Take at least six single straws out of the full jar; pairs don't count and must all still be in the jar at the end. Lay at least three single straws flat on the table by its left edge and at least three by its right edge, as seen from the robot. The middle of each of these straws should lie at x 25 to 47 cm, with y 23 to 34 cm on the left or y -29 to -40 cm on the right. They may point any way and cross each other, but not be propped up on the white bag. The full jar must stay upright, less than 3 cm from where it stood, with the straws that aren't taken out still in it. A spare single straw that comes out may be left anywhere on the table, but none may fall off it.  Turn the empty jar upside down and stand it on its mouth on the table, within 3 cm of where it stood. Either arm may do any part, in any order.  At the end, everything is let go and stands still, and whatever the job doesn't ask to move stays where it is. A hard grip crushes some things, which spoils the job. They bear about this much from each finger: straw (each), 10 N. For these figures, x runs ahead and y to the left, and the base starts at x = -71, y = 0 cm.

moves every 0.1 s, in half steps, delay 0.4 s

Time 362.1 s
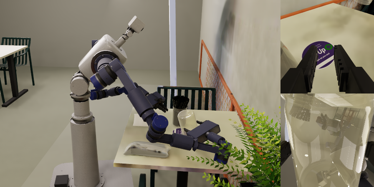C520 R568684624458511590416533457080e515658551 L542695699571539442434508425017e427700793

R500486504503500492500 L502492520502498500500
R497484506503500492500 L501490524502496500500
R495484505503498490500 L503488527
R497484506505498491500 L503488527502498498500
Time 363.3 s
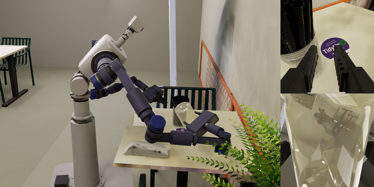C520 R567674627458511590426553459080e513657548 L542689714575540447439510422017e425700798

R497488512503500490500 L505488523502498500500
R497488510503500490500 L506490521
R497490508503498492500 L506490519502498498500
R497492508503498494500 L506492517
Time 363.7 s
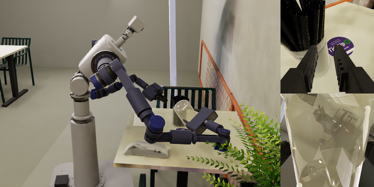C520 R566671629458511590430559460080e512657547 L543686719576541449440511421017e426700800

R497492508503500492500 L504492515
R497492508503500492500 L506492515502498500500
R495494505503500494500 L506494513
R497496506503500494500 L505494511
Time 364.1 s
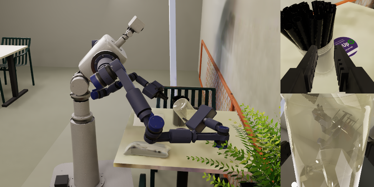C520 R565669631458512590434564461080e512657546 L544684723576541450441512420017e428701801

R497496506503500494500 L505494511
R497496506 L505494509500498500500
R500496504502498496500 L503496508e499500494
R500496502 L503496508
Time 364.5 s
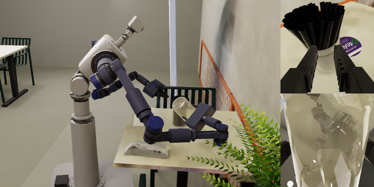C520 R565667632459512590437568462080e511657546 L546683726577542452442513419017e429701802

R500496502502500496500 L503496506
R500498504 L503498504
R498498504 L503498506502498500500
R498498504500500496500 L501498506
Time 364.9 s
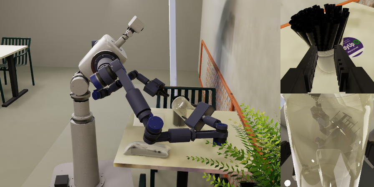C520 R564667633459512590439570463080e511658546 L547681728577542452443513419017e430701802

R500498502 L502496504
R500498502 L502498504
R500498502502500498500 L502498504
R500498502 L502498504
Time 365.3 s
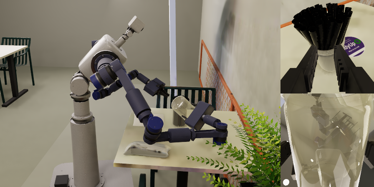C520 R564666634459511590441572464080e511658546 L547681729577542453443513419017e430701802

R500498502 L503498504
R500498502500500498500 L503498504
R500498502 L502498504
R500498502500500496500 L502498504
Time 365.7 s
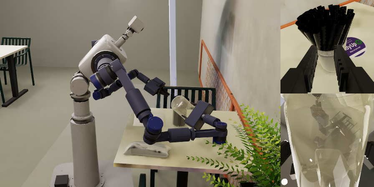C520 R564665634459511590442573464080e511658546 L547680730578542453444513418017e431701802

R500498502 L502498504
R498498502 L502498504502498498500
R500498502521494456500
R500500500541488414500
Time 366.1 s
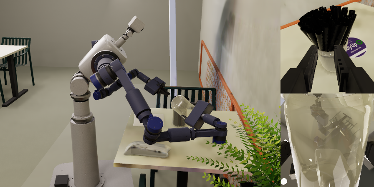C520 R564665635459511590443574465080e511658546 L548680731578542453444513418017e431701803

R500502502544488407500
R500500502544488405500
R500500500523494446500
R500500500503500490500
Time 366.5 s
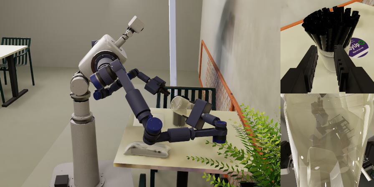C520 R564664635459511590465590473080e510659547 L549679732579542454445515418017e432701803

hold
hold
hold
hold
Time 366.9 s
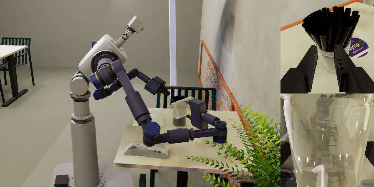C520 R563664635459511590515599494080e510664550 L549679732579542454445515418017e432701803

R502502502500500504500e502502504
R504512502497500512500e503502506
R505524505491504523500e501504506
R505536509486506537500e499508508
R507546511483506544500e503508512
R505556511480506552500e502510514
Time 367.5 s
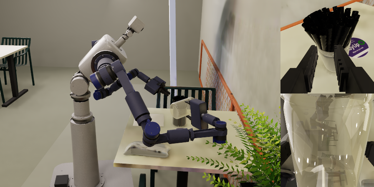C520 R564665635459511591513599493080e510664550 L549679732579542454445515418017e432701803

R503564512477508560500e502512516
R500570514474508563500e502512518
R498574514472506565500e504510519
R494574513472506565500e504510519
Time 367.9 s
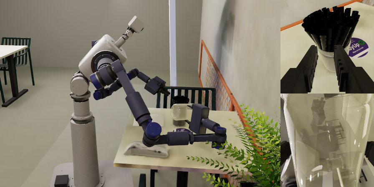C520 R565673637460510591483597482080e510665553 L549679732579542454445515418017e432701803

R492574513470506563500e502512518
R489574511470506563500e502512518
R487568510473506559500e502510516
R485562508475506553500e500508514
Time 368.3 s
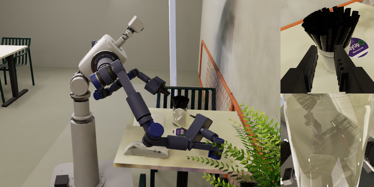C520 R565688639460509591439572466080e510668556 L549679732579542454445515418017e432701803

R485554506478504546500e501508512
R487544505482502536500e503506512
R490532503487502527500e501504508
R494518501492502515500e500502504
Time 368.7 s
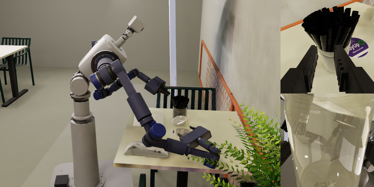C520 R562703641460510591414529459080e511670560 L549679732579542454445515418017e432701803

R498506502497500506500e500502502
hold
hold
hold
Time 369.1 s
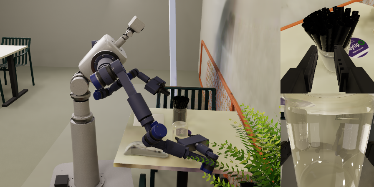C520 R560712642459511591409502459080e511671562 L549679732579542454445515418017e432701803

hold
R500500500500500500514
hold
hold
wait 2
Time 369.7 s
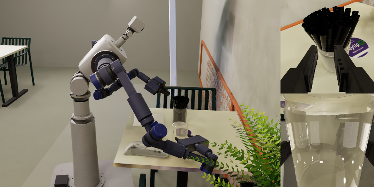C520 R560712642459511591409500459081e511671562 L549679732579542454445515418017e432701803

R502504498
R503508494
R502506496
R502502496
R503498494
R503498494
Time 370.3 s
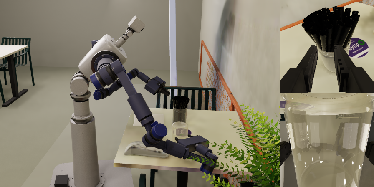C520 R560713642459511591409500459082e511671562 L549679732579542454445515418017e432701803

R503498494
R503498494
R502498496
R502498496
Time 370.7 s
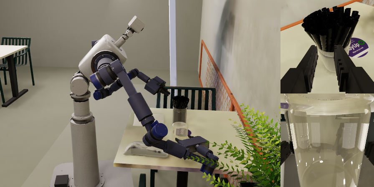C520 R560713641459511591409500459082e512671563 L549679732579542454445515418017e432701803

R502498496
R503498494
R501498494
R502498496
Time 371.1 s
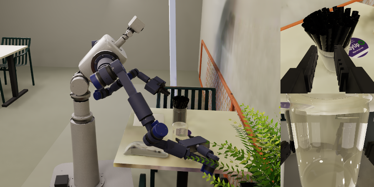C520 R561713640459511590409500459082e512671563 L549679732579542454445515418017e432701803

R502500496
R502498496
R502498496
R502498496
